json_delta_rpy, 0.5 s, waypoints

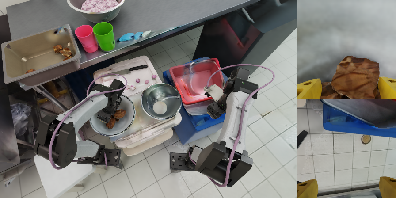R 211 -330 182, 15 -13 -98, 56 -80 19, 60. L 207 203 73, 8 26 -96, 94 -34 -1, 57. Camera -100 -28 840, 46 3 -88, 6 -100 0

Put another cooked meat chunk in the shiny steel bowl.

{"right": {"position": {"x": -0.1, "y": 0.2, "z": 0.0}, "grip": 0.63}, "left": {"position": {"x": 56.2, "y": 67.9, "z": 170.8}, "rotation": {"roll": 3.8, "pitch": -9.6, "yaw": -9.3}, "grip": 0.77}}
